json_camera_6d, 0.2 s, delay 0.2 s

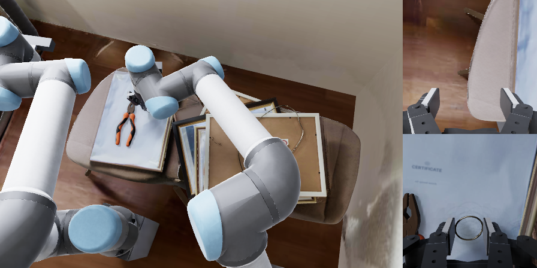R -173 -94 1153, -4 36 93, 100 4 3, 29. L -441 -132 1002, 0 30 95, 99 14 -4, 62. Camera 1111, 0 -30 -95
{"right": {"position": [-0.173, -0.094, 1.153], "rotation": [0.024, -0.933, 0.359, 0.999, 0.037, 0.031], "gripper": 0.029}, "left": {"position": [-0.441, -0.132, 1.002], "rotation": [0.151, -0.942, 0.300, 0.989, 0.145, -0.042], "gripper": 0.062}}

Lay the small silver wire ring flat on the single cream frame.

{"right": {"position": [-0.175, -0.086, 1.170], "rotation": [0.023, -0.932, 0.362, 0.999, 0.038, 0.034], "gripper": 0.000}, "left": {"position": [-0.441, -0.132, 1.002], "rotation": [0.151, -0.942, 0.299, 0.989, 0.145, -0.043], "gripper": 0.062}}
